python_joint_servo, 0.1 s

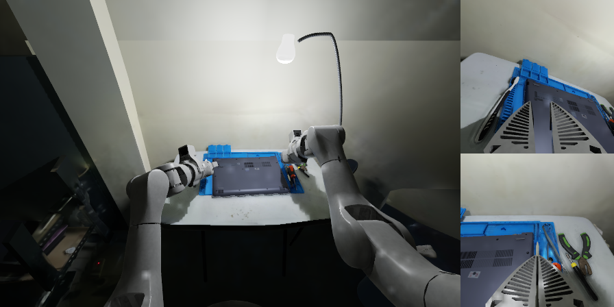R joints -16 -2 0 -79 0 -71 2, 766 -244 62, 67 0 -74, 1 -100 1, 0. L joints 42 -9 -5 -111 -26 64 11, 685 104 96, 81 -26 -53, 0 -90 44, 33. Base. Camera 50 25 624, 81 0 -59, 0 -100 0
right.servo_j([-0.275, -0.038, -0.004, -1.383, 0.000, -1.247, 0.039])
right.gripper.move(0.000)
left.servo_j([0.740, -0.163, -0.079, -1.937, -0.455, 1.118, 0.196])
left.gripper.move(0.033)
base.move(0.000, 0.000, 0.000)

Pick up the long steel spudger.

right.servo_j([-0.325, -0.045, -0.011, -1.464, 0.004, -1.266, 0.051])
left.servo_j([0.733, -0.134, -0.071, -1.915, -0.486, 1.100, 0.217])
left.gripper.move(0.034)
